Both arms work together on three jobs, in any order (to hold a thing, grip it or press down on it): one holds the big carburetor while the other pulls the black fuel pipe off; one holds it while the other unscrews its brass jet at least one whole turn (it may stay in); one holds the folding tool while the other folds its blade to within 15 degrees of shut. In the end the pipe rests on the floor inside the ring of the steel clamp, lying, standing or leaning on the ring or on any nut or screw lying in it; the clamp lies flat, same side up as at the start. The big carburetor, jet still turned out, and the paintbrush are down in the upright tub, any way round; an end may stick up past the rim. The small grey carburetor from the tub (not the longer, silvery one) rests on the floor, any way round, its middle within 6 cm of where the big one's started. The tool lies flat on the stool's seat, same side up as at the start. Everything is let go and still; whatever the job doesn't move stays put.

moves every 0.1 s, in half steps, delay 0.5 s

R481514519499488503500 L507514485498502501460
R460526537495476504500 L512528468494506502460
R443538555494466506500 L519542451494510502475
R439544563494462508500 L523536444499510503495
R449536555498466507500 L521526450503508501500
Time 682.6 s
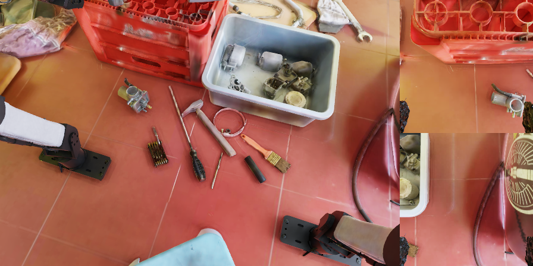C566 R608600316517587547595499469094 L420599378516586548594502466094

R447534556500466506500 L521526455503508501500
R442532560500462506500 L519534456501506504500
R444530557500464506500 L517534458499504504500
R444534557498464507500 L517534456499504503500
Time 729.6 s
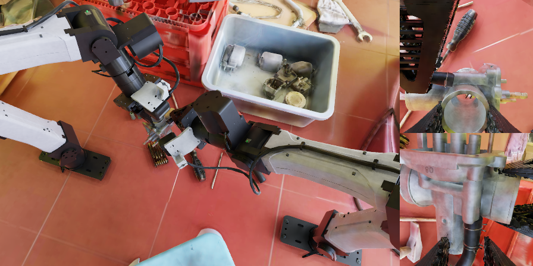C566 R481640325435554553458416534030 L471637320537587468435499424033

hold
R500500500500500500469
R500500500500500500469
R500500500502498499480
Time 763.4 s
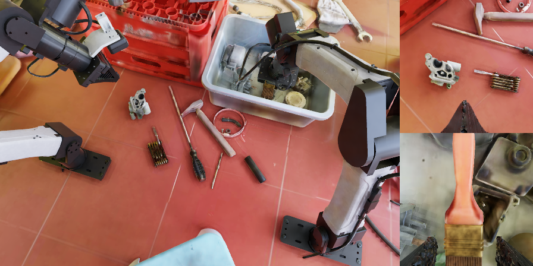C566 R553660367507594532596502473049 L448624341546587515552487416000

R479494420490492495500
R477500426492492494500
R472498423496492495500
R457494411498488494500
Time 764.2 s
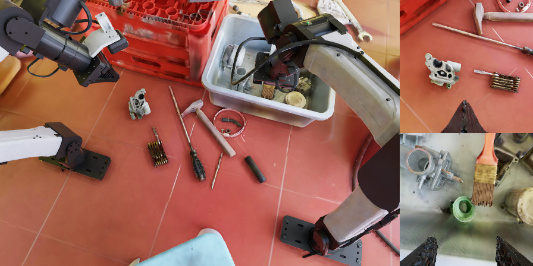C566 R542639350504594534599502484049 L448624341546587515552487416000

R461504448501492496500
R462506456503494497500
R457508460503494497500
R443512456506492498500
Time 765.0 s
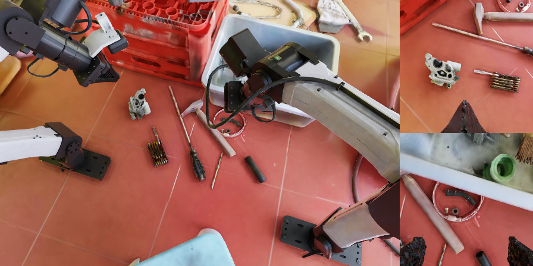C566 R526640333499594534600501499067 L448624341546587515552487416000

R449526473503494497500
R449528475503494497500
R445524476505494496500
R431526471505490496500
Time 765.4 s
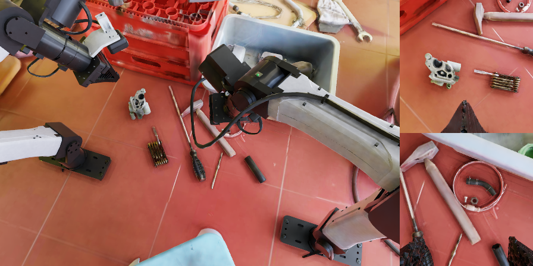C566 R516640327496594535600501506067 L448624341546587515552487416000

R444520477504492499500
R441512482506494500500
R437508482507494502500
R422514476509490501500
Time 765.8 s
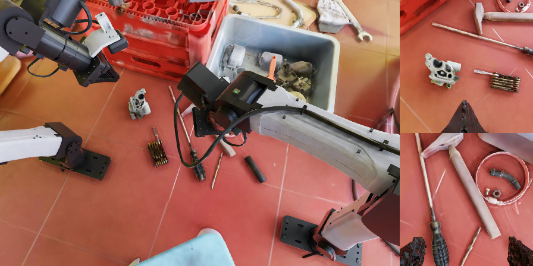C566 R506643321494593535599501513067 L448624341546587515552487416000

R437514477506492500500
R442516478506492500500
R437512482506492500500
R423516473506490500500
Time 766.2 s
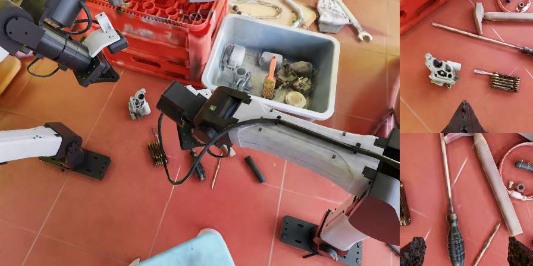C566 R497647316493593535598500519067 L448624341546587515552487416000

R439514476506492500500
R449526481506492500500
R456530490506494500500
R451534492506494500500
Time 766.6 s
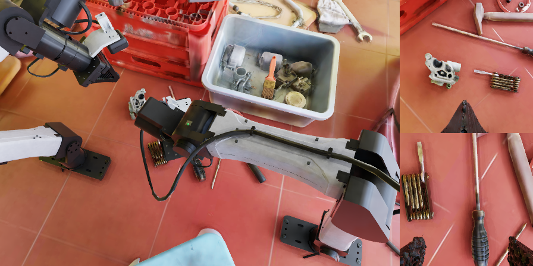C566 R487649311491593536597500526067 L448624341546587515552487416000

R449532488506494500500
R466520493506496500500
R477518500
R485520505
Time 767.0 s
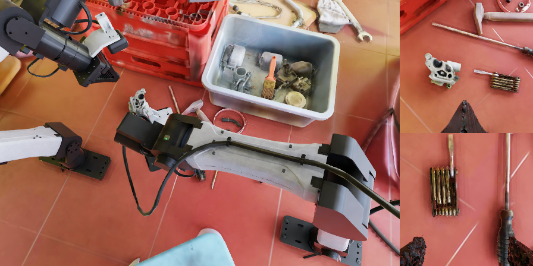C566 R477652307488593536595500532067 L448624341546587515552487416000

R486524507
R489528504
R491530503
R492530503
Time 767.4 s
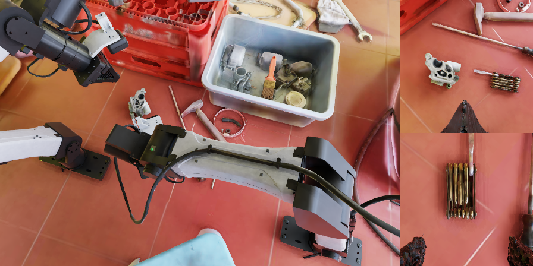C566 R472657304487592536593500536067 L448624341546587515552487416000

R496532501
R498532501
R502530499
R505528496502500495500
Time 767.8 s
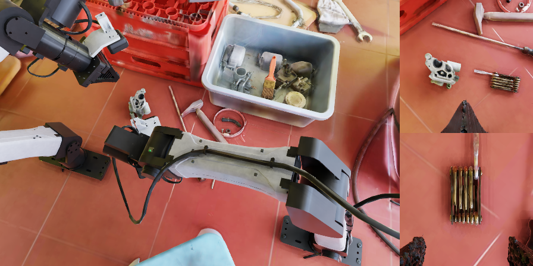C566 R470658305486592537593500536067 L448624341546587515552487416000

R507526496502500493500
R507524496502500493500
R508522497502500493500
R507522496502500493500
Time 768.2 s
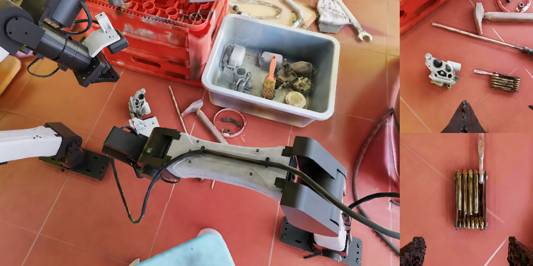C566 R468660306484591537593502536067 L448624341546587515552487416000

R507522496502500493500
R507522496502500493500
R507522496502500493500
R508522497502500493500
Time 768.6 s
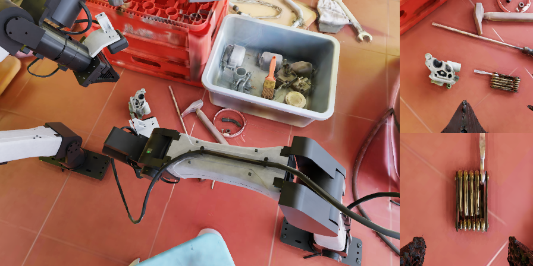C566 R468660306484591537593502536067 L448624341546587515552487416000

R507520496502500493500
R506516498
R506510498
R506508498
R506508498
R504508499
R504508499
R504508499
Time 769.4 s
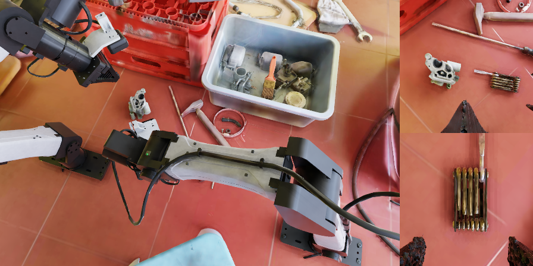C566 R468662305486591538593500536067 L448624341546587515552487416000

R504508499
R504506499
R504506499
R504506499
R504506499
R504506499
R502506499
R502506499
R502504499
R502504499
R502504499
R499522504
R499540511
R499554515
R500554517
R497536516
R495526516
R495522516
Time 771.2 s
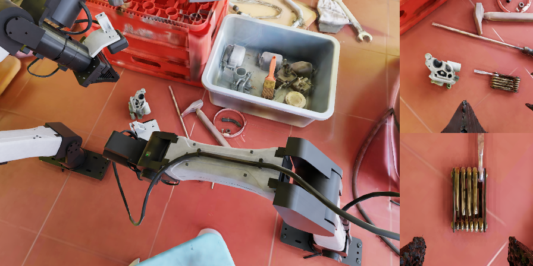C566 R469664306486591538593499536067 L448624341546587515552487416000

R497524516
R503522514
R503520516
R505518515
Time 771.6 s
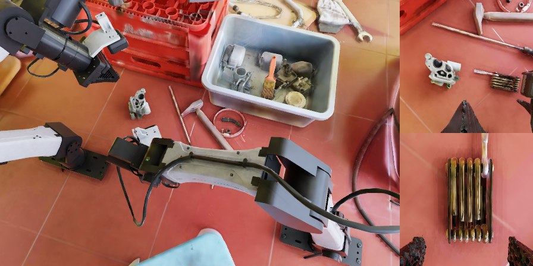C566 R468672306488592538593498536067 L448624341546587515552487416000

R503520516
R506524517
R506518517
R507512514
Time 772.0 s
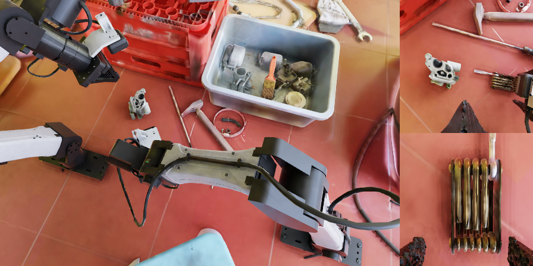C566 R467674306486591538593499536067 L448624341546587515552487416000

R507506514
R506504513
R508504512
R508504512
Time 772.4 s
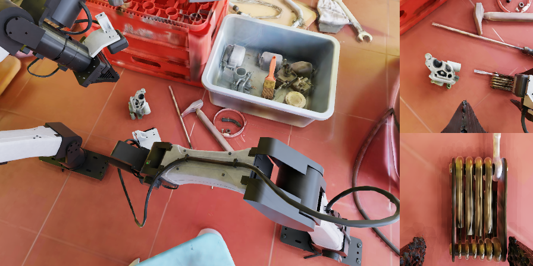C566 R467677307486591538593499536067 L448624341546587515552487416000

R508504512
R508504512
R508504512
R508504512
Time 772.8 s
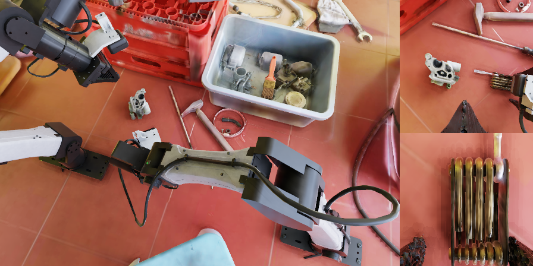C566 R467677307486591539593499536067 L448624341546587515552487416000

R508504510
R504504505
hold
R499502498
R499502498
R499502496
R499502496
R499502498
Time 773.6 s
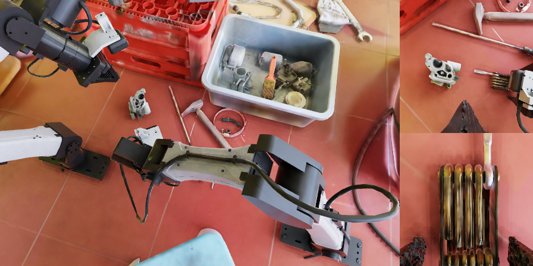C566 R468678309487591539593498536067 L448624341546587515552487416000

R499502498
R499502496
R499502496
R499502498
hold
R499502498
R499502496
R499504496
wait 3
R499502498498500501460 L510510492489496493500
R499502498498500501460 L522522484480492484500
R499500498498500501460 L535534473469488477500
R499500496498500501460 L545534472464484470500
R499480496498500501460 L554528473463482466500
R499458498498500501460 L557524476462480462500
R508430493 L559520475464482462500
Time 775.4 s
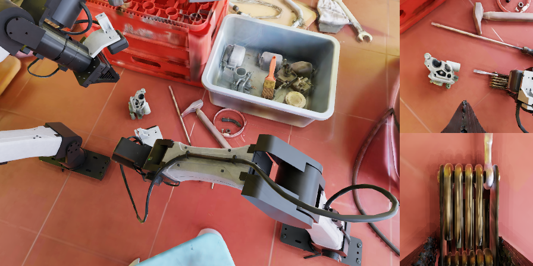C566 R468678309487591539593498536045 L448625340547588513552485416000

R514402491499498503490 L560518477466482461500
R514396491 L552506484474486467500
R529388486503496508490 L548502486475488470500
R544390481504494511490 L549502488475488470500
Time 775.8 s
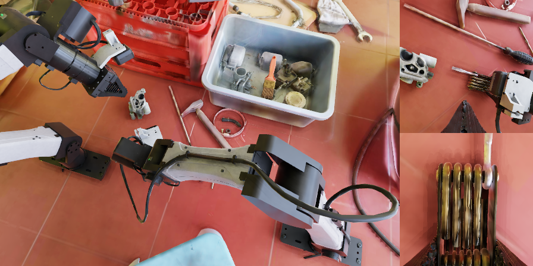C566 R468678309487591539593498536041 L452633335554584501557465425000

R557404476503492509490 L545506484476490472500
R570422470503490508490 L543508483475488470500
R572434469502490506490 L545504484475488470500
R572442469502490506490 L545504484477488470500
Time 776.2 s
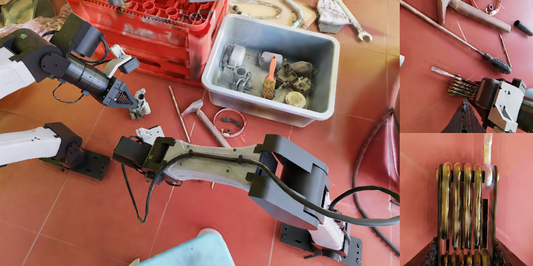C566 R471674307490592537593496537041 L457639331564576492557446439000

R565438474503490509490 L548502486474488469500
R565436474504490511490 L549502488474488469500
R561440475505490513490 L547498488476488468500
R559442475504490511490 L550500487473488465500
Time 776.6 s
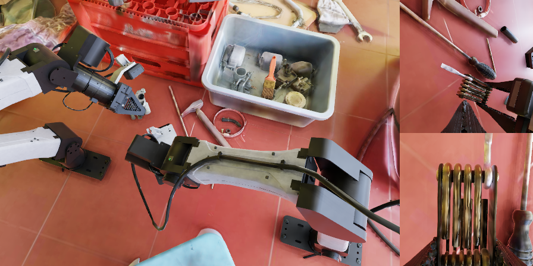C566 R479666304488592537592497540041 L461643328570570487556435449000

R557446474504490511490 L554502484470486462500
R537456483503494509490 L563504481467484460500
R520464489503496508490 L572502482467482459500
R503472497502498506490 L561480498479484463500
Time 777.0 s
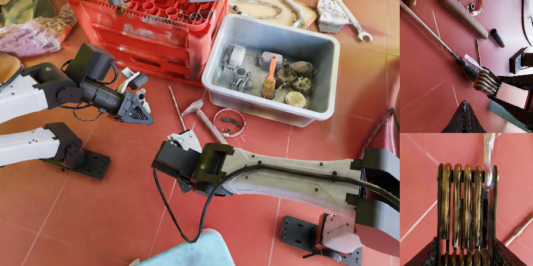C566 R495662297487593535589495545041 L466649324578560483552422465000

R501476497502498506490 L564470514492484469500
R501476497 L567456522502484470500
R501476497502498506490 L567466515505488473500
R501474497502500506490 L556478515506488479500
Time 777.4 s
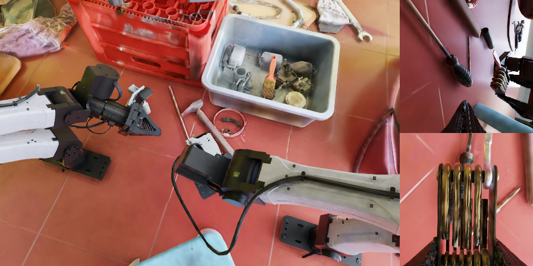C566 R503658294483592535588497548041 L471656318585548478545412483000

R501474497502500506490 L541472520507488478500
R501474497502500506490 L536468519510488480500
R501474497502500506490 L533474516509490482500
R501474497502500506490 L532482512506492487500
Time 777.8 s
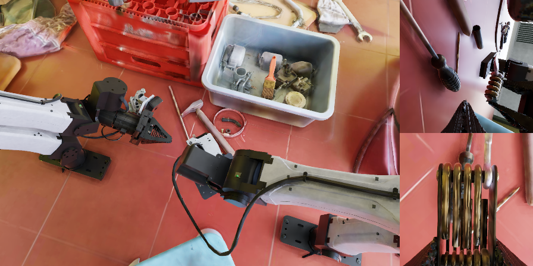C566 R503658294483592535588497548041 L478659315588540475540408495000

R499474498502500506490 L530486513507492489500
R498478501502500506490 L532480514509492489500
R496486501 L534478514508492487500
R496492501 L533476516508492487500
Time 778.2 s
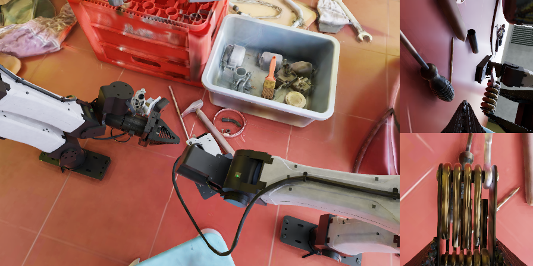C566 R503658294483592535587497548041 L483659315590536477536407496000

R494492502 L530472519508492487500
R494492502 L528466520508494487500
R494492500 L525468519508494487500
R494490502 L525470517506494487500
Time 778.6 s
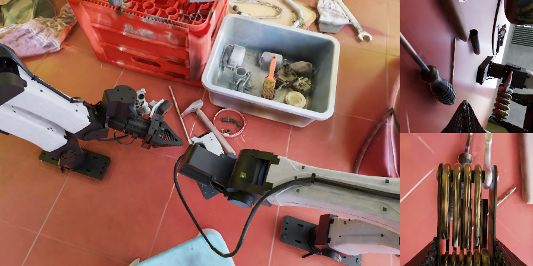C566 R504655294482592536587498548041 L485661314590537477537407496000

R496492501 L522472516506494487500
R494492502 L522472516506494487500
R494490502 L520474516507494489500
R494490502 L520476516507494489500
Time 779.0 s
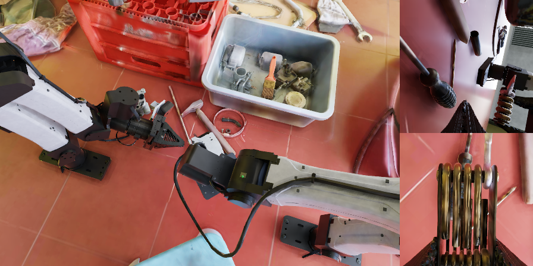C566 R504655294482592536587498548041 L486662314590537478537407496000

R494492502 L520476514507496489500
R494492502 L520476514507494489500
R494492502 L520476514507494489500
R494490502 L520476514507494489500
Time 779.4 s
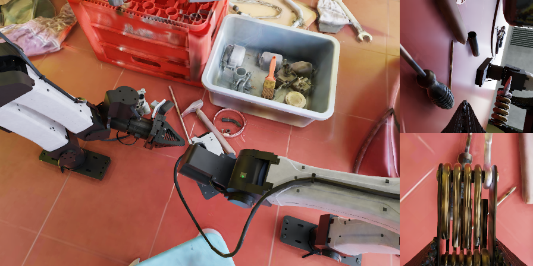C566 R504655294482592536587498548041 L486661315591536478536407496000

R494490502 L520476514507496489500
R494492502 L520476514507496489500
R494492502 L517478513505496490500
R494490502 L517480511506496492500
R494492502 L515482512504496492500
R494492502 L515482512504496492500
R494490502 L515482512504496492500
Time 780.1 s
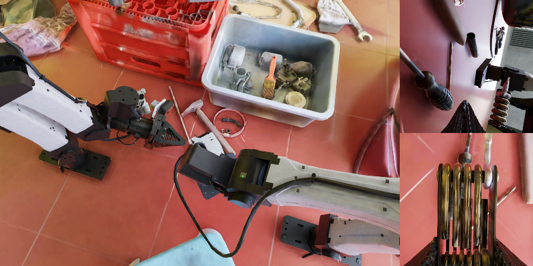C566 R504655294482592536587498548041 L487661315591536479535407496000

R494490502 L515482512504496492500
R494492502 L515482512504496492500
R494492502 L515482512504496492500
R494490502 L515482512504496492500
R494490502 L513484508504498494500
R494492502 L508490506
R494492502 L503496503
R494490502
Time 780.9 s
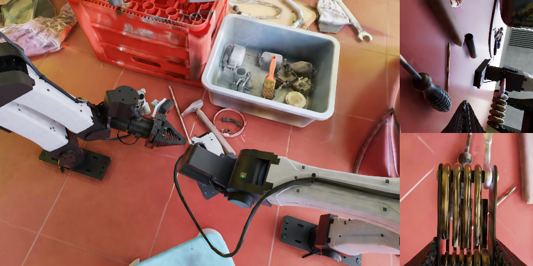C566 R504655294482592536587498548041 L487660315591535479535406495000

R494492502
R494492502 L518506496496500501500
R494492502 L535510492492500503500
R494492502 L551506489488500502500
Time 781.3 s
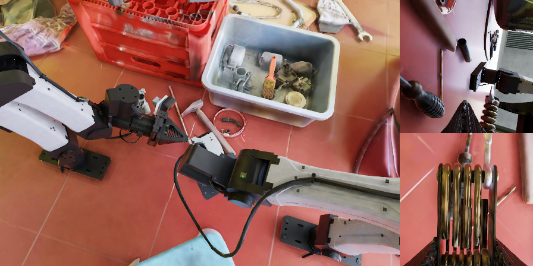C566 R504655294482592536587498548041 L489658316592533481532406495000

R494492502 L556494491487498500500
R494492502 L540468499491496499500
R494492502 L521452506494496500500
R494492500 L504446507496496501500
R494494500 L500438506
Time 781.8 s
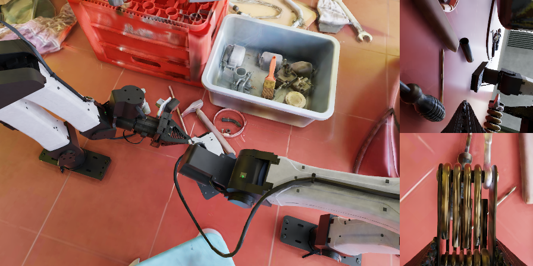C566 R504655294482592536587498548041 L492660315591534479534406496000

R494496502 L498448507498498505500
R496498499 L496454508496500508500
R496500499 L495472504496500508500
R496500499 L492492503496500508500
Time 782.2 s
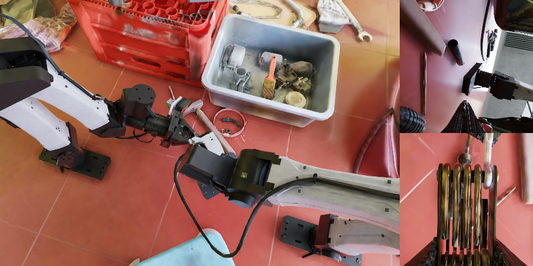C566 R504655294482591536588498548041 L498656315592532478533406500000

R496498499 L490508501496500508500
L491510503496500508500
L492506503498500505500
L492506503498500505500
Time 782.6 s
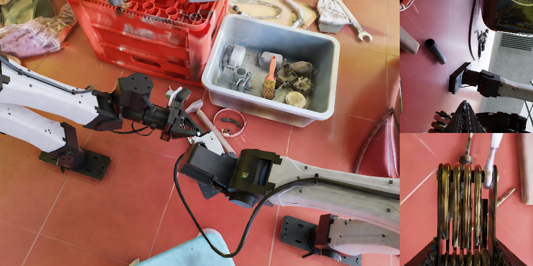C566 R504654294481591536588499548041 L499645315593530479531405500000

L492504503
L493504504
L493504504
L492502503
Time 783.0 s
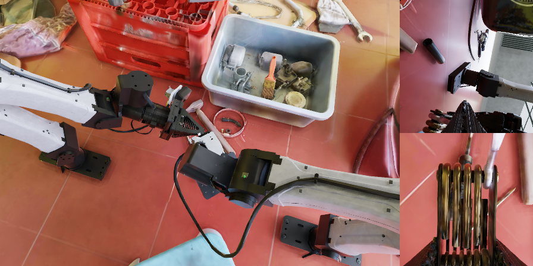C566 R504654294481591536588499548041 L499645315592532478532405500000

L492502503
L492502503
L494502502
L495502504
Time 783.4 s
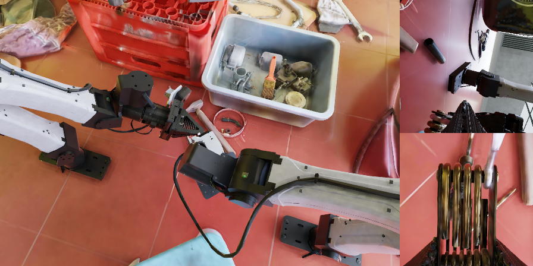C566 R503654294481591536588499548041 L499645316592532478533405500000

L494500502
L494498502
L496498501
L496498501
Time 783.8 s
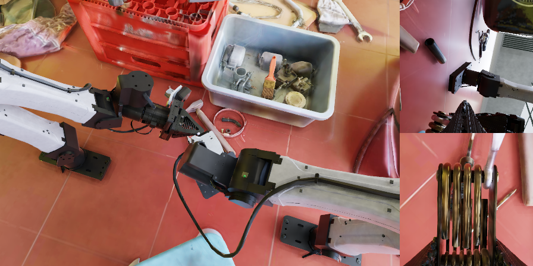C566 R503654294481591536588499548041 L499645316592532479533406501000

L496496501
L496496501
L496496501
L496496501
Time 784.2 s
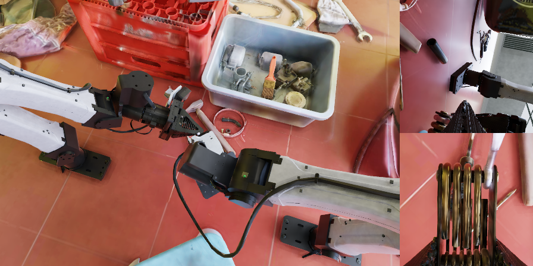C566 R503654294481591536588499548041 L499646316592533479534406501000

L496496501
L498496501
hold
hold
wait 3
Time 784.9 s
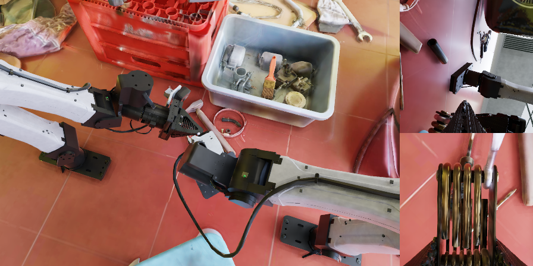C566 R503654294481591536588499548041 L499646316592533479534406501000

hold
hold
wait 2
L507496485
L517492469
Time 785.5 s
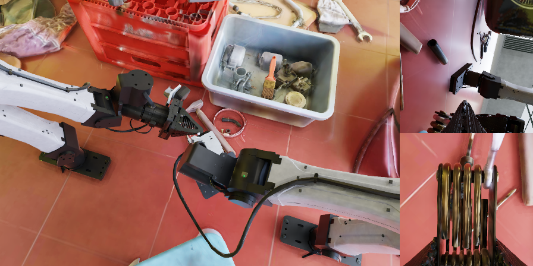C566 R503654294481591536588499548041 L499645316592533479534406501000

L524492454
L531494447
L529502450500494500500
L528510452500492500500
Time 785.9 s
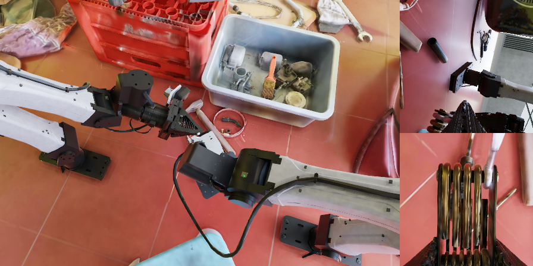C566 R503654294481591536588499548041 L498645316592533478534406501000

L522528461500492500500
R499498504 L516536467500492500500
R499498504 L511530482499492498500
R499498504 L502532493499492498500
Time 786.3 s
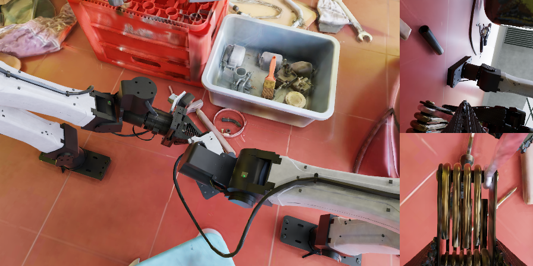C566 R503654294481592536587499549041 L501644309591533476534406500000

R499498504 L496538499500492500500
R499498504 L492546501501492502500
R499498504 L489544498501494504500
R499498504 L486546496501496504500
